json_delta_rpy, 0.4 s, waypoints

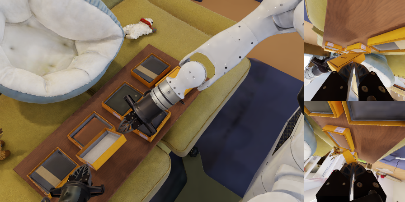R 461 58 123, 40 75 -53, -89 19 -41, 0. L 467 210 125, 49 -76 -42, 79 59 -15, 0. Camera 114 362 974, 32 -45 -83, -81 -59 0

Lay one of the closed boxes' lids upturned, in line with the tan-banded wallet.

{"right": {"position": {"x": -9.1, "y": 55.2, "z": 4.7}, "rotation": {"roll": -10.1, "pitch": -9.1, "yaw": 8.0}}, "left": {"position": {"x": -8.1, "y": 42.6, "z": 2.4}, "rotation": {"roll": 14.0, "pitch": -10.0, "yaw": -6.4}}}
